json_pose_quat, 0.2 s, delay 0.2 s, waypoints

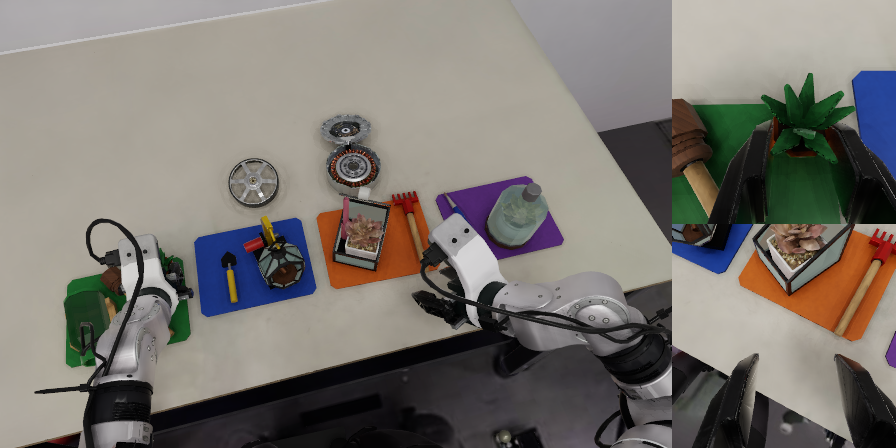R 279 -117 104, 58 36 -73, 47 -88 -7, 52. L 415 259 24, 76 2 -65, 3 -100 1, 30. Camera 68 60 712, 47 -10 -88, -20 -98 0
{"right": {"position": [0.279, -0.117, 0.104], "rotation": [0.119, -0.905, -0.213, -0.349], "gripper": 0.052}, "left": {"position": [0.415, 0.259, 0.024], "rotation": [0.003, -0.909, -0.013, -0.417], "gripper": 0.030}}

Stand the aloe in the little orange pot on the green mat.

{"left": {"position": [0.416, 0.265, 0.024], "rotation": [0.008, -0.908, -0.009, -0.419], "gripper": 0.051}}
